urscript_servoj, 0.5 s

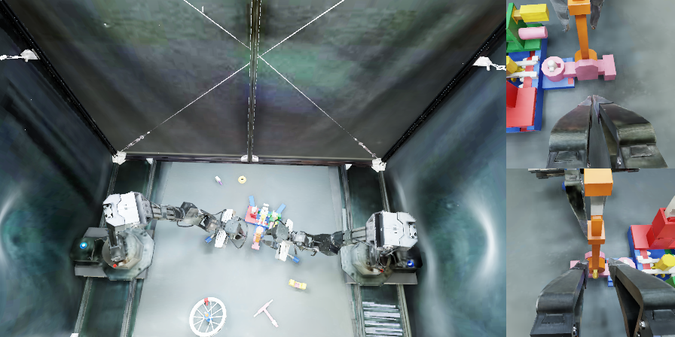R joints -6 6 57 13 -34 -6, 64 -60 75, 20 84 -50, 97 -23 0, 18. L joints 21 18 40 59 -31 -31, 75 16 36, -17 -77 -61, -97 25 -4, 0. Camera -202 5 1269, 43 -2 -90, 2 -100 3
servoj([-0.1072, 0.1076, 0.9893, 0.2237, -0.5984, -0.1085]) # right
rq_move(181) # right
servoj([0.3698, 0.3074, 0.6988, 1.0356, -0.5355, -0.5400]) # left
rq_move(255) # left

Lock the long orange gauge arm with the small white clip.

servoj([-0.0951, 0.0502, 1.0397, 0.2394, -0.5834, -0.1180]) # right
rq_move(177) # right
servoj([0.3292, 0.1178, 0.7696, 0.8425, -0.2166, -0.1615]) # left
rq_move(189) # left
